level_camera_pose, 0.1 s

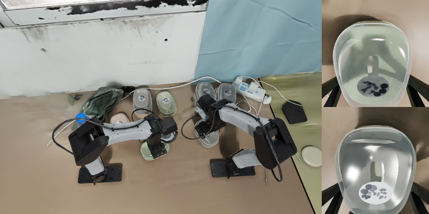R 227 926 343, 0 100 -2, 88 1 48, 93. L -40 927 268, -1 100 0, 43 0 -90, 93. Camera 973, -1 89 46, 100 1 0
R557732336500600498588501548093 L490732317499600500543500410093

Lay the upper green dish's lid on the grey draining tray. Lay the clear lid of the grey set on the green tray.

R557732336500600498588501548088 L490732316499600499543499410087
